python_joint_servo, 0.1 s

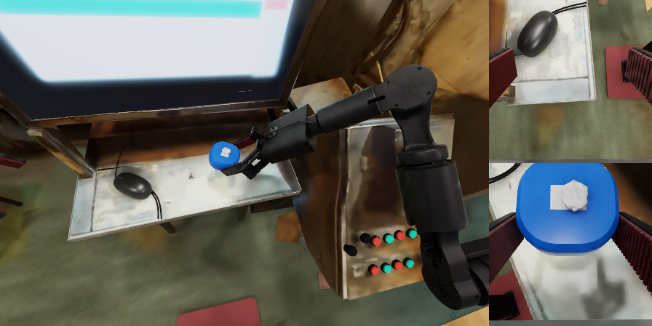R joints -67 84 112 -97 52 96 -42, 548 -96 106, 21 63 -75, 90 -41 -10, 73. L joints 41 41 -65 -86 -97 81 46, 492 285 189, -1 -57 -82, -100 0 1, 84. Camera 293 -39 544, 47 -18 -86, -19 -98 10
right.servo_j([-1.163, 1.470, 1.948, -1.701, 0.900, 1.676, -0.732])
right.gripper.move(0.073)
left.servo_j([0.722, 0.721, -1.139, -1.498, -1.699, 1.421, 0.799])
left.gripper.move(0.084)

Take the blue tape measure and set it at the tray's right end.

right.servo_j([-1.297, 1.431, 2.071, -1.863, 0.884, 1.750, -0.712])
right.gripper.move(0.058)
left.gripper.move(0.086)
